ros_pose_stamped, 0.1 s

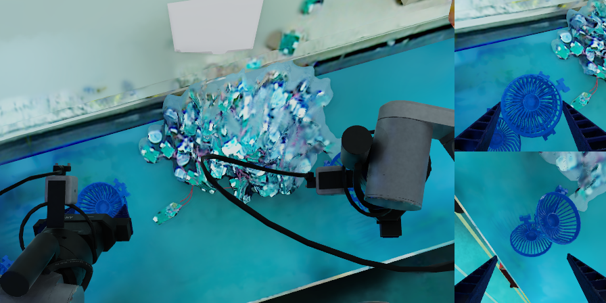R 247 -274 92, -6 -10 -99, 96 -29 -2, 103. L 352 191 63, 51 -25 -82, -27 -95 12, 88. Camera 193 9 1024, 20 -6 -98, -28 -96 0
right_pose: {position: {x: 0.2472, y: -0.2738, z: 0.0921}, orientation: {x: 0.800, y: 0.597, z: -0.053, w: 0.024}}
right_gripper: {position: 0.1034}
left_pose: {position: {x: 0.3524, y: 0.1908, z: 0.0635}, orientation: {x: 0.947, y: -0.115, z: 0.282, w: 0.100}}
left_gripper: {position: 0.0877}

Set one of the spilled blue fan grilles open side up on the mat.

right_pose: {position: {x: 0.2472, y: -0.2739, z: 0.0922}, orientation: {x: 0.800, y: 0.598, z: -0.054, w: 0.024}}
left_pose: {position: {x: 0.3531, y: 0.1904, z: 0.0653}, orientation: {x: 0.947, y: -0.115, z: 0.283, w: 0.100}}
left_gripper: {position: 0.0732}
